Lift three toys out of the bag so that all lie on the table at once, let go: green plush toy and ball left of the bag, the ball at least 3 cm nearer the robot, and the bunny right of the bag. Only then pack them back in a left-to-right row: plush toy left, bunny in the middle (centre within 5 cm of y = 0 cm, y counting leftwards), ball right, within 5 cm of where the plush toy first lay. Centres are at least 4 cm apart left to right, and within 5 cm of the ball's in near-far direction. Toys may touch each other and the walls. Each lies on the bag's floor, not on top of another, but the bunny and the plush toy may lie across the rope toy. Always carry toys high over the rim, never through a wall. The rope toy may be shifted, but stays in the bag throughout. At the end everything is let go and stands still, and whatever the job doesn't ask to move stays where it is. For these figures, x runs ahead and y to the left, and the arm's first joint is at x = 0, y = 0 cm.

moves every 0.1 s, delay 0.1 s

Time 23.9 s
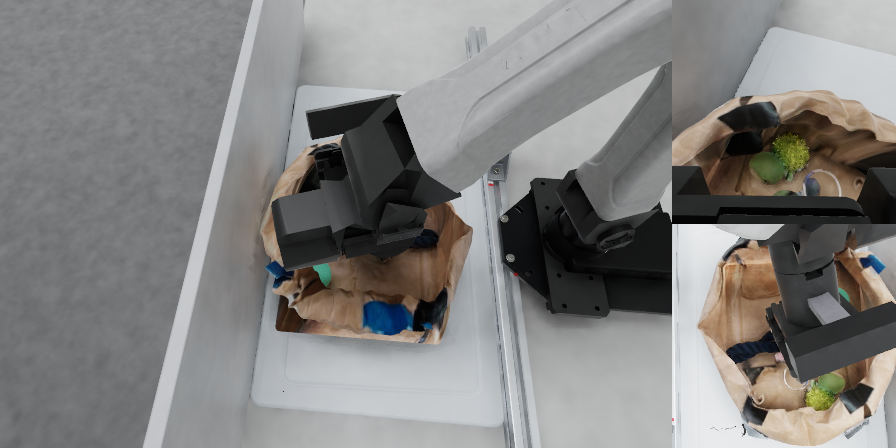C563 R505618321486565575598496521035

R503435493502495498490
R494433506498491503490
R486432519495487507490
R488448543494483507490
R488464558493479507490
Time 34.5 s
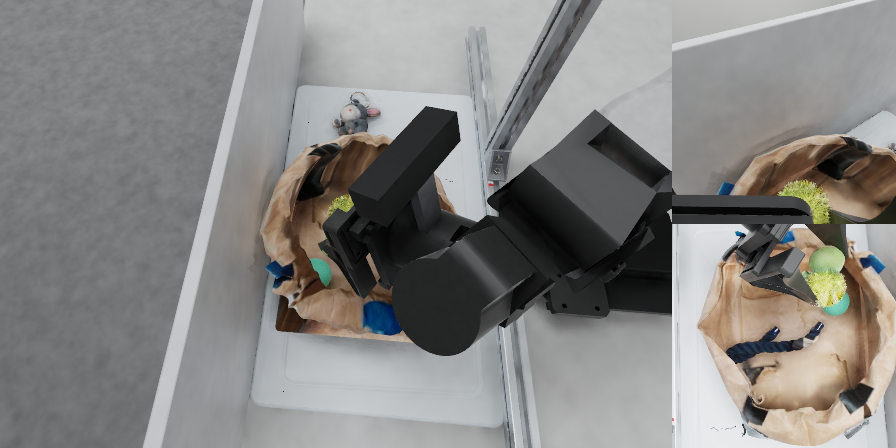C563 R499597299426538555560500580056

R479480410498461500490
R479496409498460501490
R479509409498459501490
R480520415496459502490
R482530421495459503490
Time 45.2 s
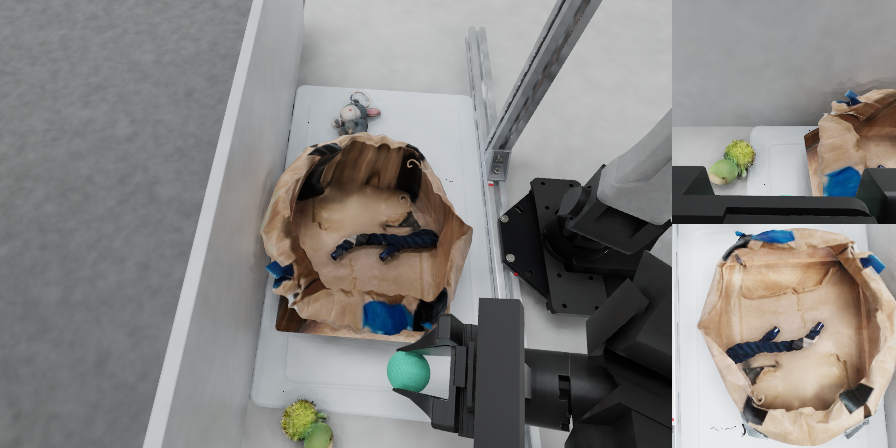C563 R515613267413544522519490598032

R494540488489516509490
R493526487489510509490
R492519485490507508490
R492510486491504507490
R493506488494503506490
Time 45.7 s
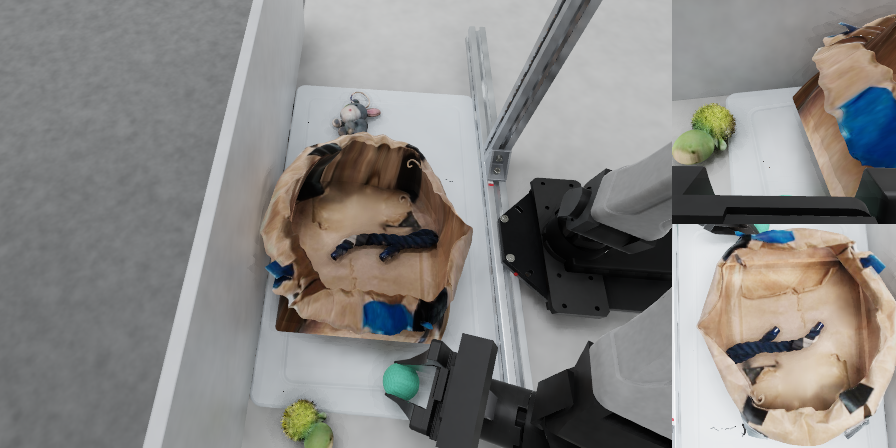C563 R516632267416542535534491594032

R493500489494502506490
R494497490495501506490
R495496489495501504490
R496497490495501503490
R496496491496501503533
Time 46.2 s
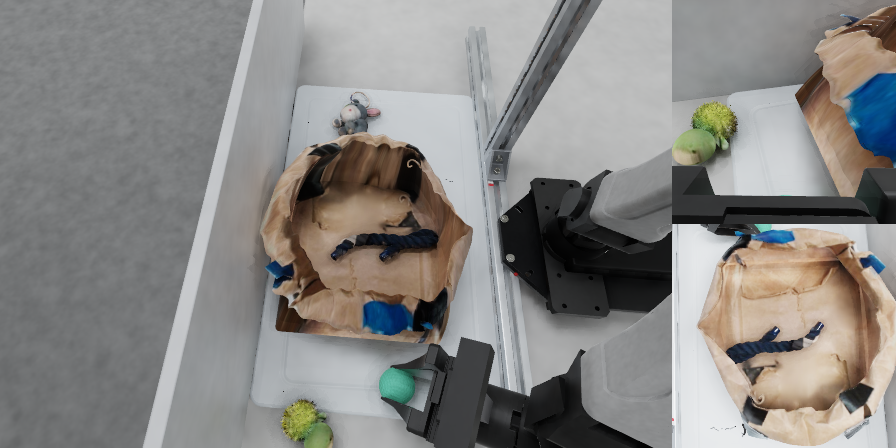C563 R515634267416541535536493593032

R496497491496501503533
R497497492496501503531
R497496492497500502511
R497495494
R498496497
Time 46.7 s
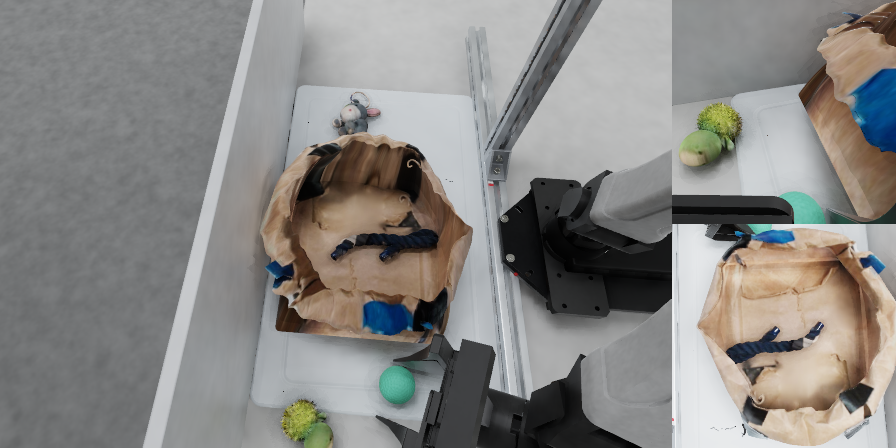C563 R515634265415540534536497593064

R499497500
R499498501
R499498501
R500498501
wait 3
R502486506503502496500
R503473512505505492500
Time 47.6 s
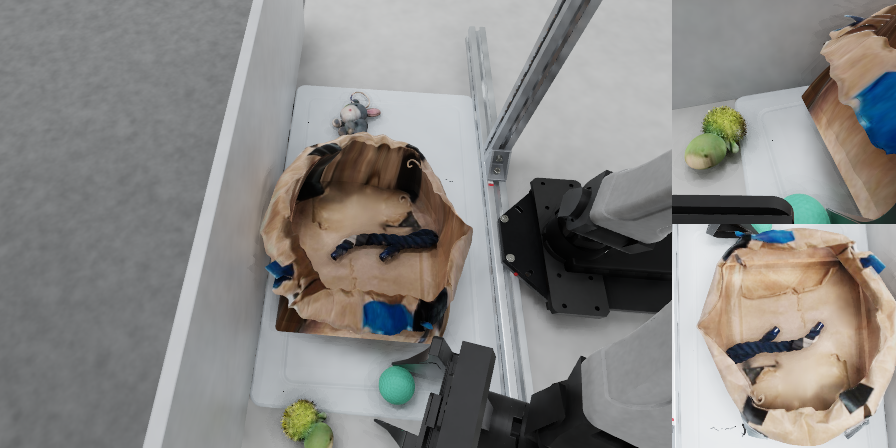C563 R514634264415540534536497593064

R502464508505512486500
R501462503503518481500
R497474491499524479506
R498488486497527477506
R499505482496527477505
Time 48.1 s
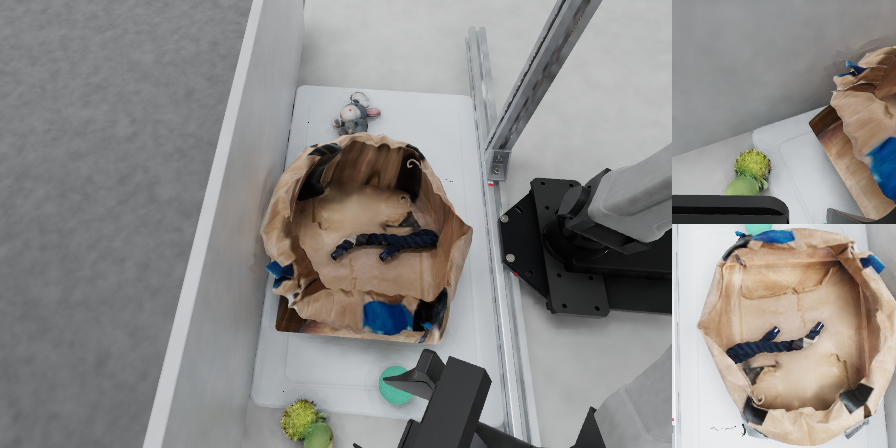C563 R507616256424548544550499587068

R499511481494527479500
R496511481492523485500
R493510481492520489500
R501511493496514491500
R507513502499509491500
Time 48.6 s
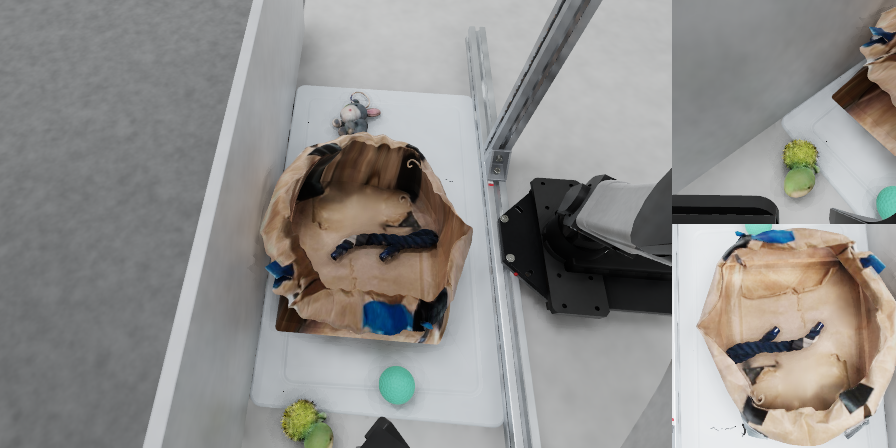C563 R498615242442563552569505572071

R513514511502506491500
R512514510503505492500
R510514509502504493500
R508514508502504493500
R506512506502503494500
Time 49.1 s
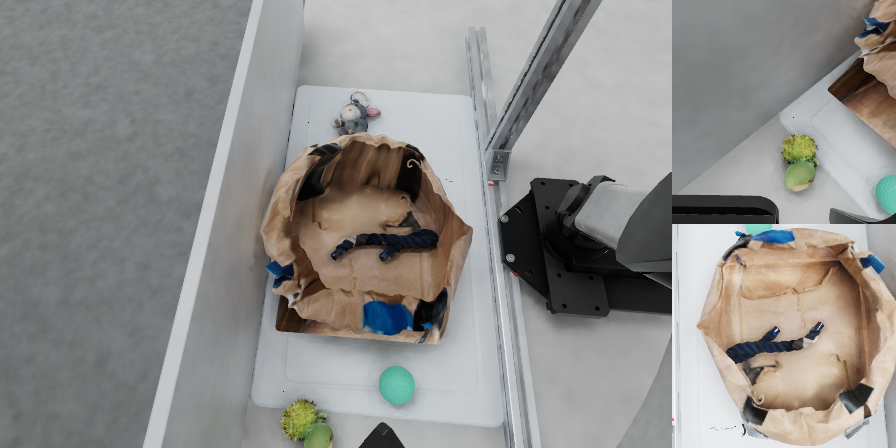C563 R499615242446565554572503569071

R504510505502502496500
R503505502
hold
R500498499
R500498499
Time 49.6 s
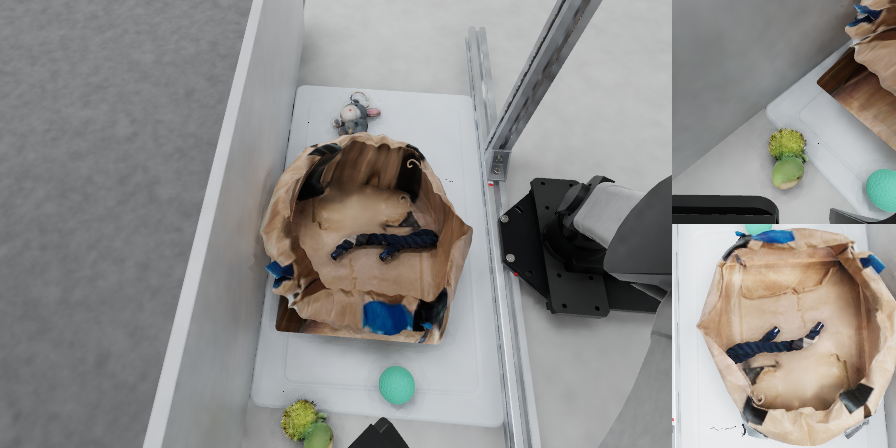C563 R500619243451567556574498567071

R499498499
R500498499
R500498499
R499498499
R499498500
R499498500
hold
R499498500
R499498500
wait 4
R485506506499497506500
R470513512499495511500
R467524520500495510500
R465528522500497509500
R471525515499498506500
R479523508499498503500
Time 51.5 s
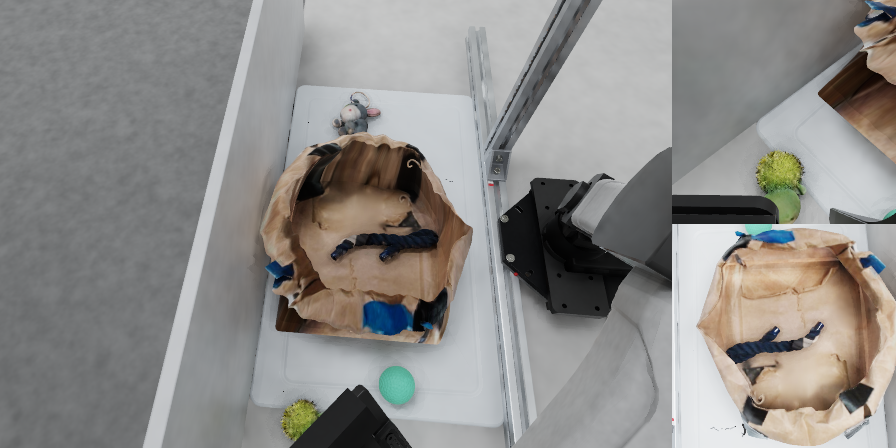C563 R495629252448563558573498568071

R486517504500498502500
R492517506502498500500
R496515508503498499500
R497514508503499499500
R498512507503499499500
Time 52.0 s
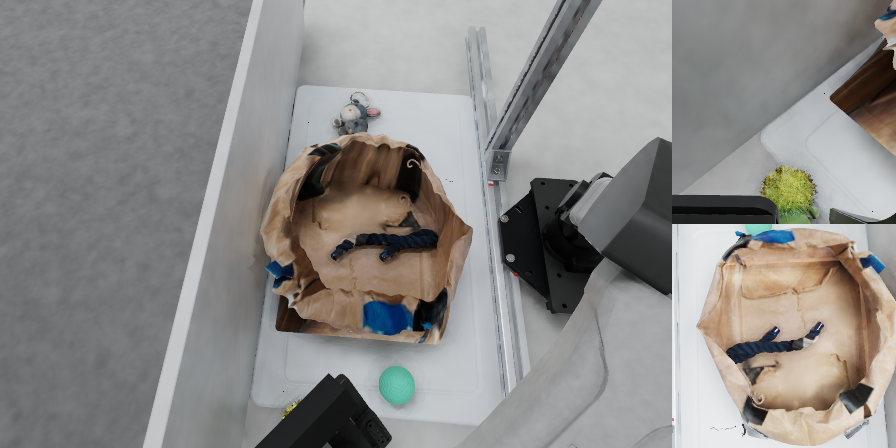C563 R491632254446563556572501569071

R498510505503499499500
R499510506503499499491
R500510506503499499491
R500510506503500499489
R500508504
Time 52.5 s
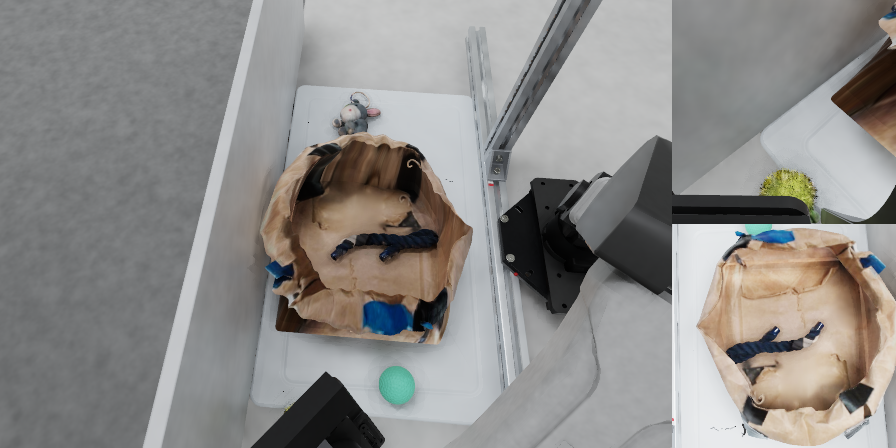C563 R491633255446563556572500570058

R500506502502500500460
R500502500501500500460
R499499499500500501460
R500499499500500500468
R500499499500500500468
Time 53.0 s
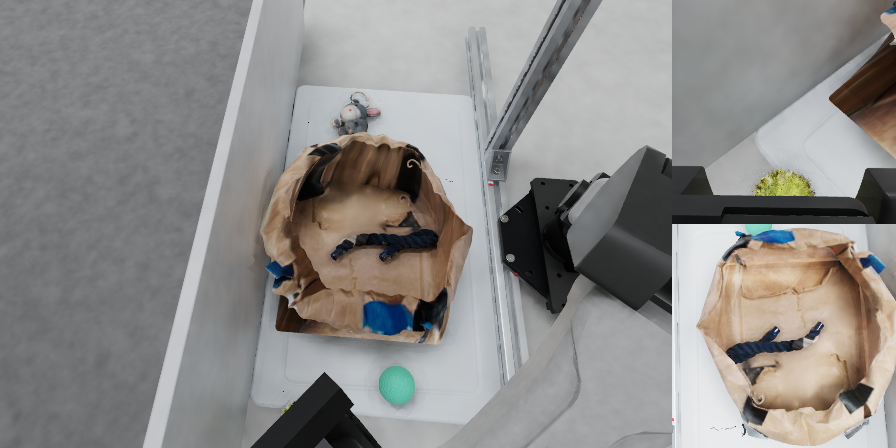C563 R491635256446562557572498570033

R500499499500500500468
R500484502500498501490
R500468504499496502490
R499447508498489504490
R497426509496483506490
R498410510493473507490
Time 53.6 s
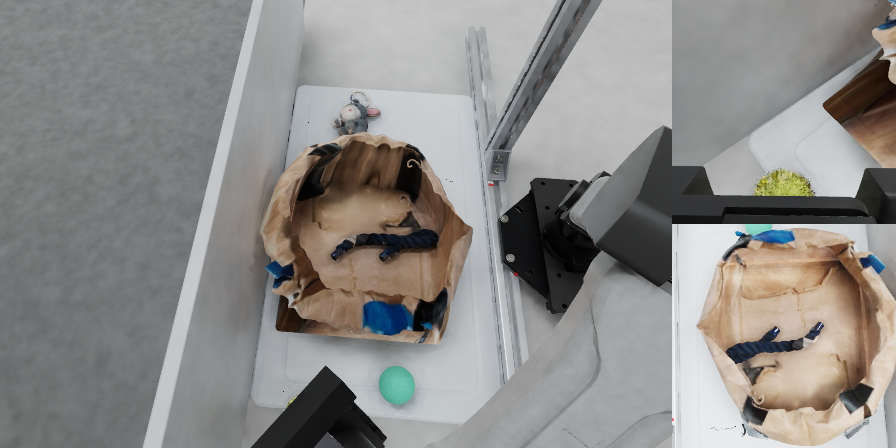C563 R492631258444562555568495574033

R498406510492465508490
R504416515494459506490
R508427516495454505490
R511445519496451505490
R515457522497448505490
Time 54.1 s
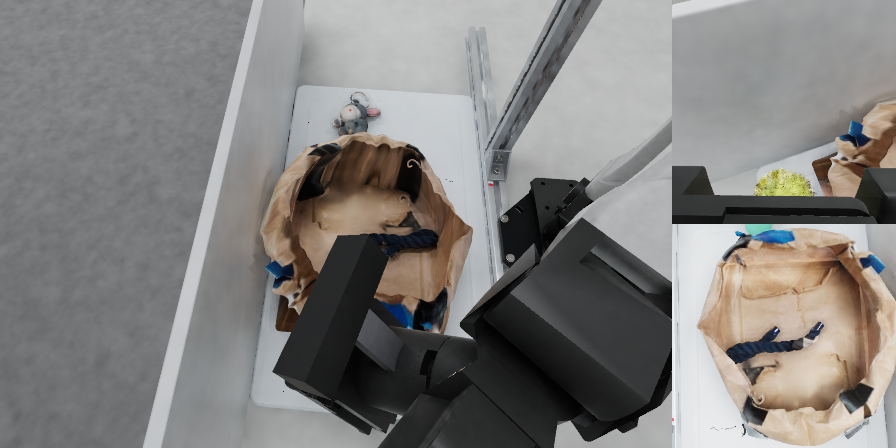C563 R495600269424559525535506594032

R517472525498445507490
R519481526498443509490
R519494526497443512490
R519501524497444514490
R514515516497447513490
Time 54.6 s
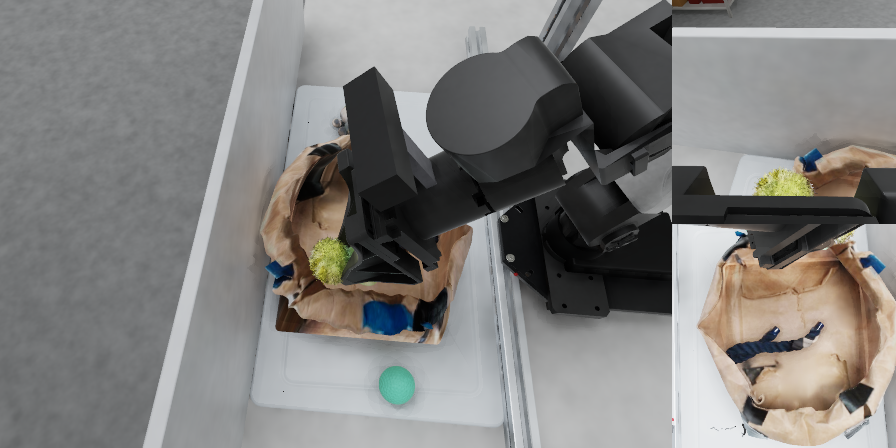C563 R501594291418556485488510599032

R511524509498449513490
R507530498498453512490
R504534493498458511490
R499532486498462512490
R494529484498467513490
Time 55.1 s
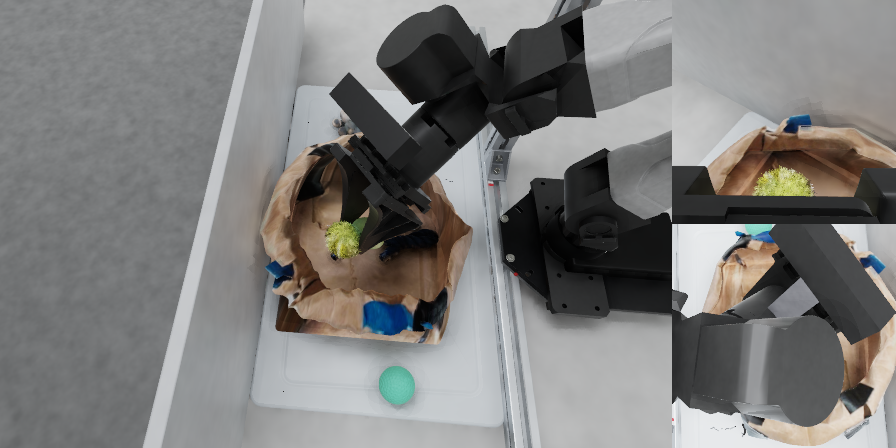C563 R504611302432554450448512584031

R489528479499471513490
R486529476499475512490
R487525476499481511490
R489520476498485509490
R494512480497490507490
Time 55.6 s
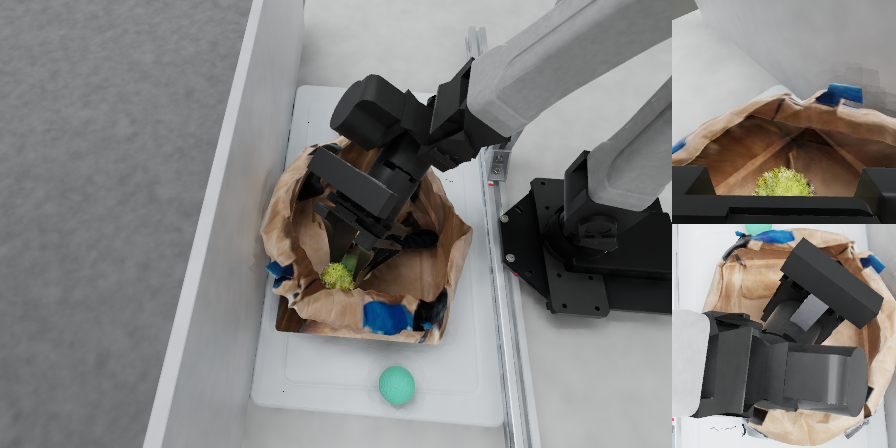C563 R502628297448552433427512567031

R497509483497493505490
R500502487497494504490
R500497489496495504490
R499494492496496504490
R500494492496496503490
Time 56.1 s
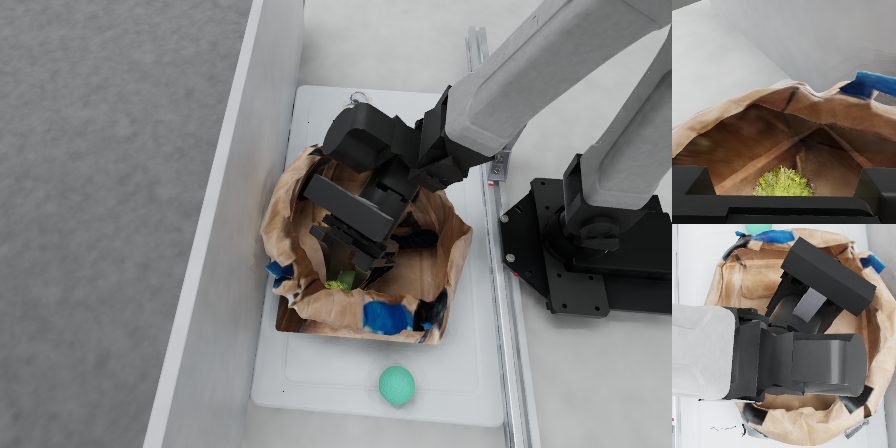C563 R501633294450551430423511563031

R502495492497497502533
R502495492497497502533
R502495493497497502531
R501496494498498502511
R500496497
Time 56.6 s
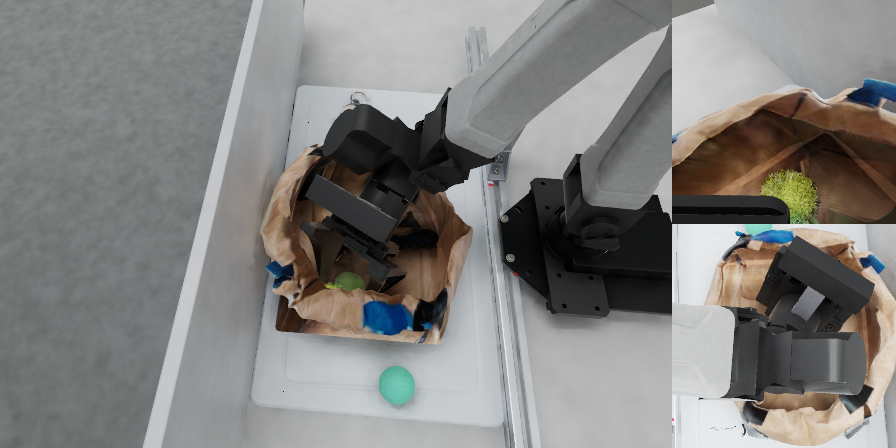C563 R501633293451549428422511561064

R500498498
R500498500
R499498501
R499498501
R499498501
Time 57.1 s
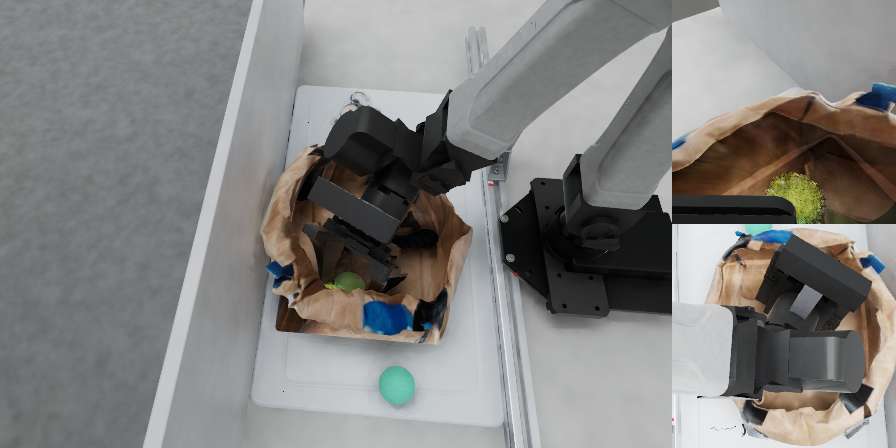C563 R501632292451548427421511560063

R499498501
R499498501
hold
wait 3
R503486504499500498500
R506471508498500497500
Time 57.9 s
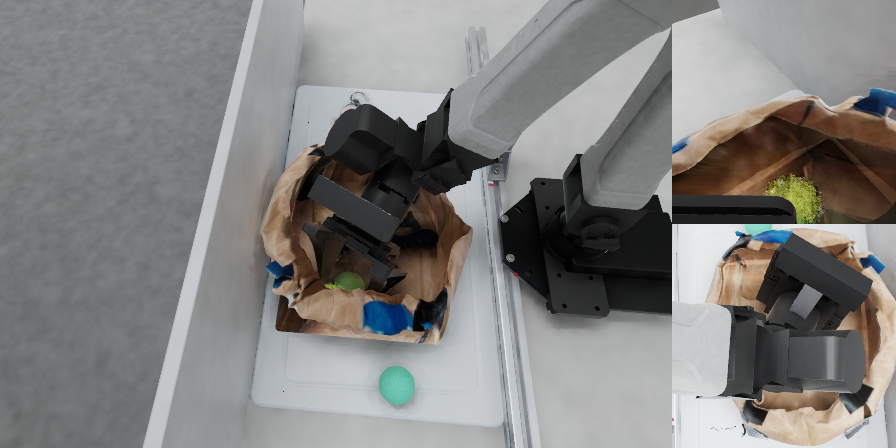C563 R501632292451547427421510560063

R509459514498503497500
R508453519499505497500
R510457522501512494500
R514462522502517491500
R520470516503523488500
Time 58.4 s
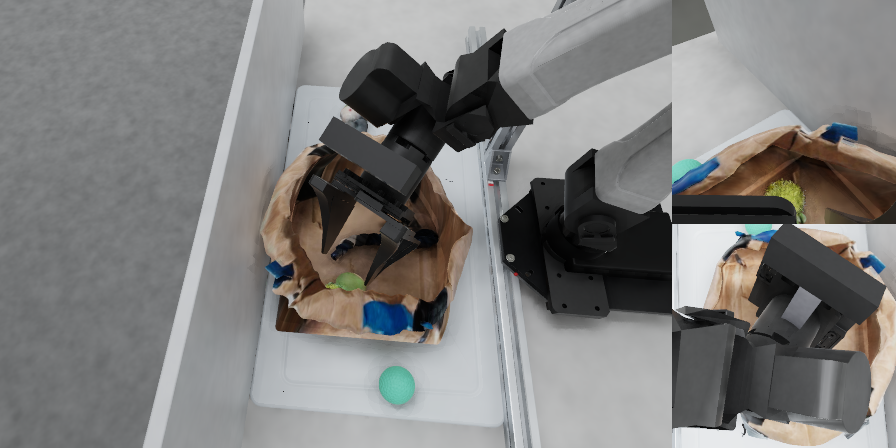C563 R503615298444546431425507566063

R522476513503529486500
R520480508504535487500
R519486504504541488500
R519495496503545489500
R517501494503550490500
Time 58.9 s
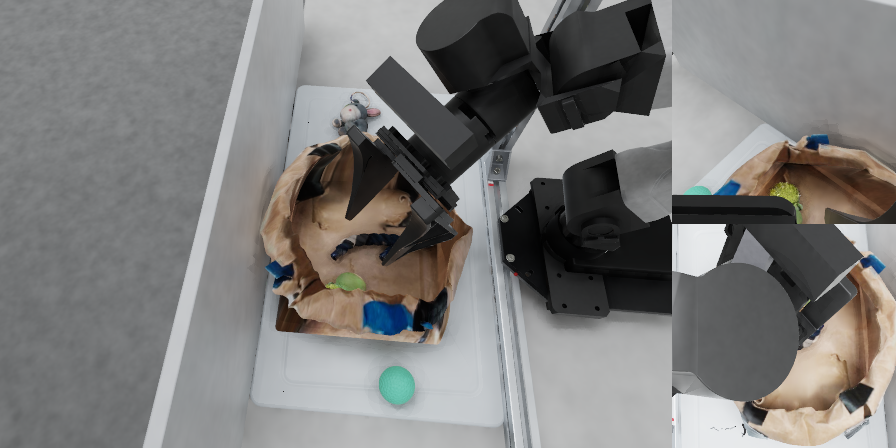C563 R508599297426549454448502585063

R515505489503551491500
R514507487504552492500
R515509486506552493500
R512504484507551496500
R511503482507550498500
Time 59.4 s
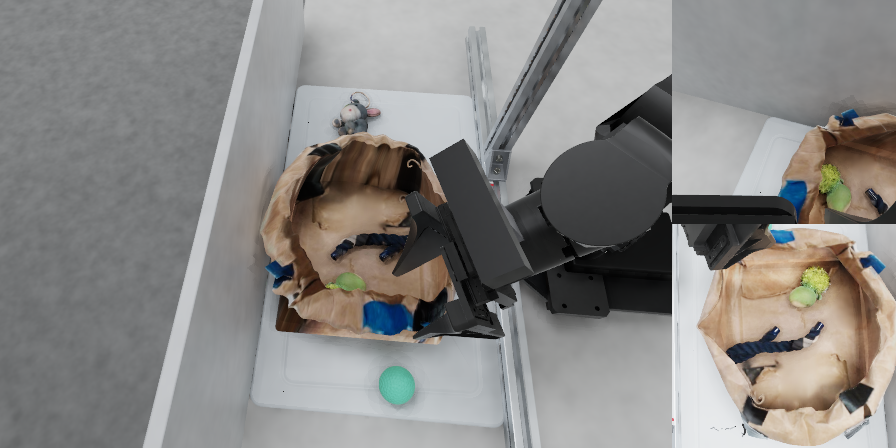C563 R517600279420558485482501598063

R511504481505548499500
R512510483503547500500
R513516482500545501500
R514527485499543501500
R515532487498541501500
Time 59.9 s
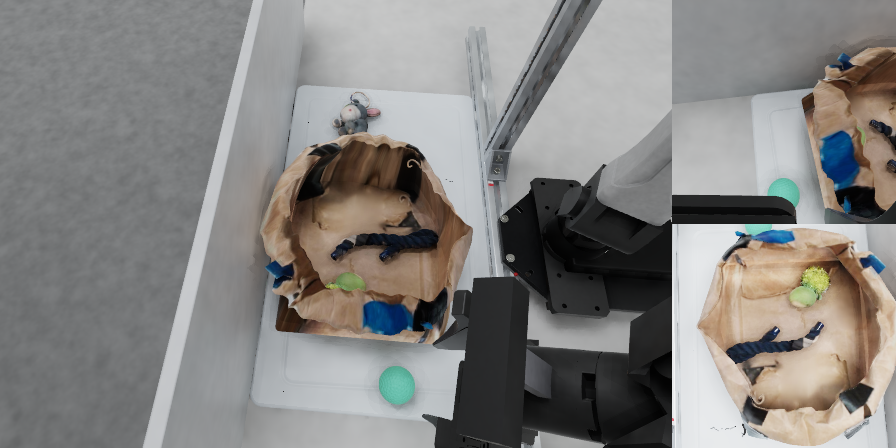C563 R523607263428565525529495596063

R510529490498534502500
R505525489497527503500
R503514492497517503500
R502507495498510501500
R502502498499506500500
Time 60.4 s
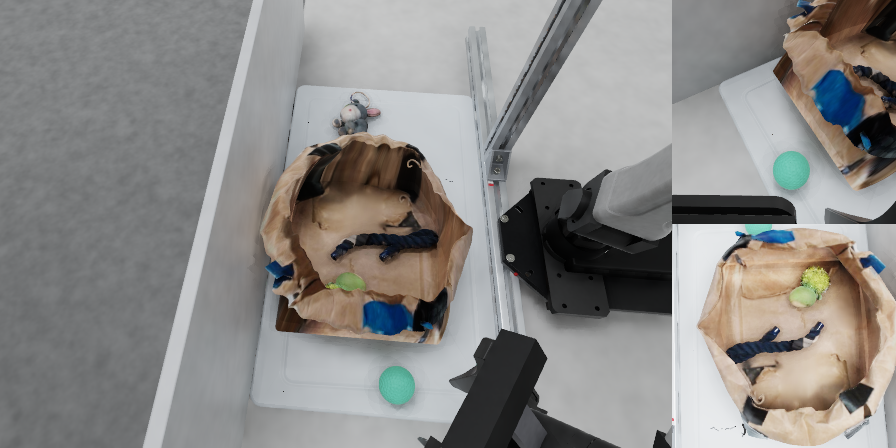C563 R525617258439565545558499581063

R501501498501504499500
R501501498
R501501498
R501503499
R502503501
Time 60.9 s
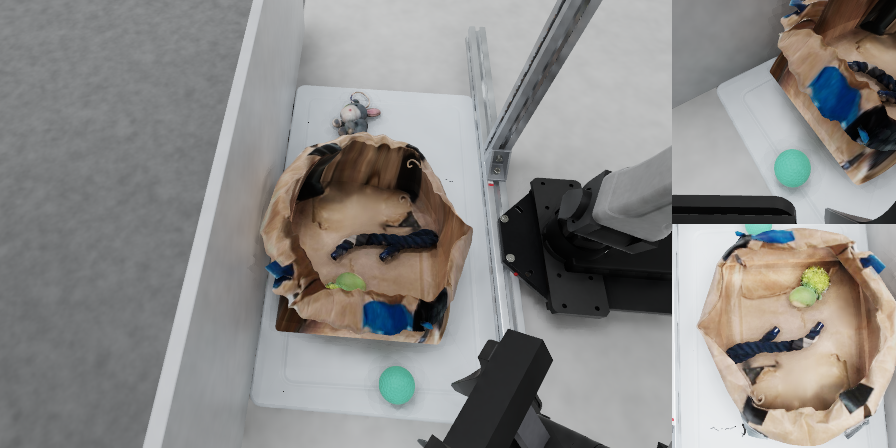C563 R525617258440565547562500579063

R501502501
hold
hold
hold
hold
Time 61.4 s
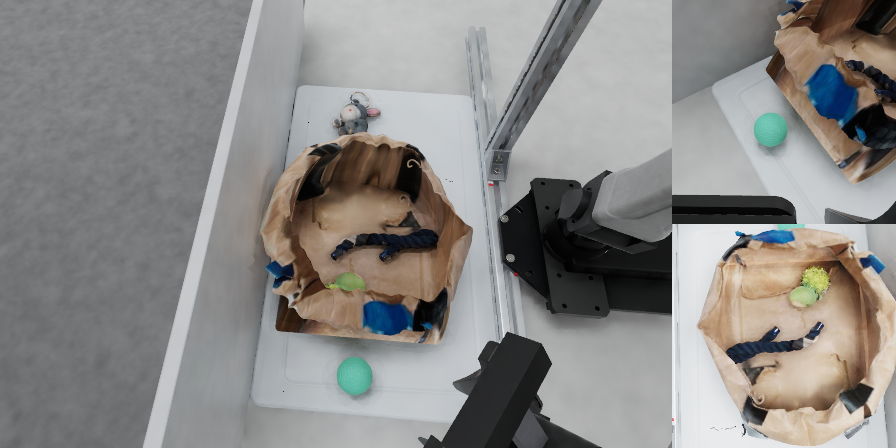C563 R526618258441565548562498578063

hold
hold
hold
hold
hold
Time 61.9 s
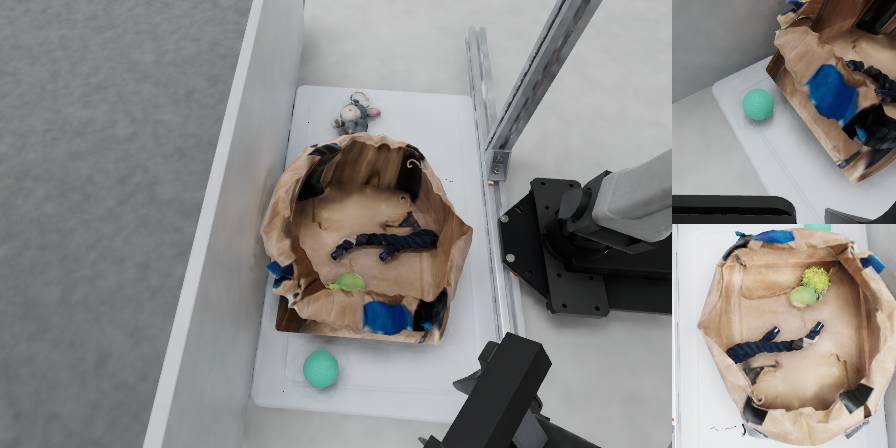C563 R526618258441565548562498578063

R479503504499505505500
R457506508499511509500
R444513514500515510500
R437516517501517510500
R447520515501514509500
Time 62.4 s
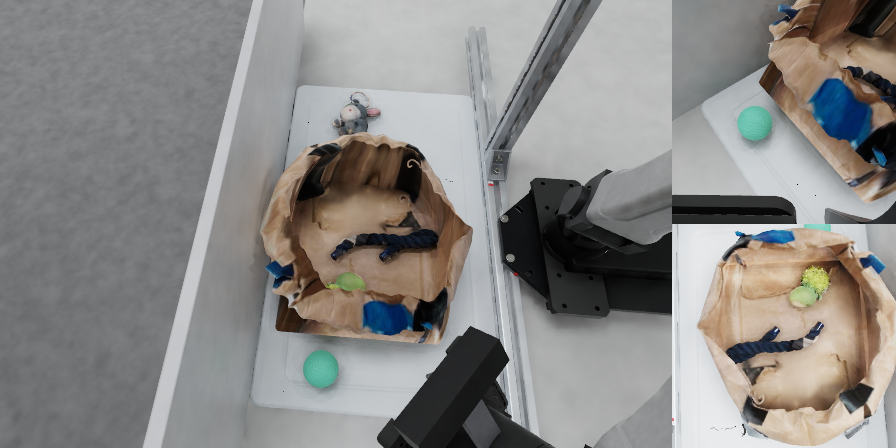C563 R516621262446563556571498570063

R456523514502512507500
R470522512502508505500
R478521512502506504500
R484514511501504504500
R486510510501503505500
